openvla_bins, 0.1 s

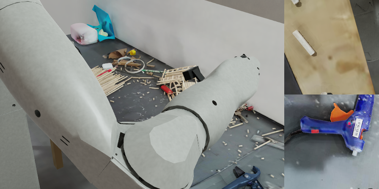R 148 58 998, -40 51 76, 71 -35 61, 46. L -214 79 1196, 3 95 32, -95 13 -28, 4. Camera 703, 0 -87 -49

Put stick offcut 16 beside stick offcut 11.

128 128 128 128 128 128 131 127 132 127 126 129 129 0
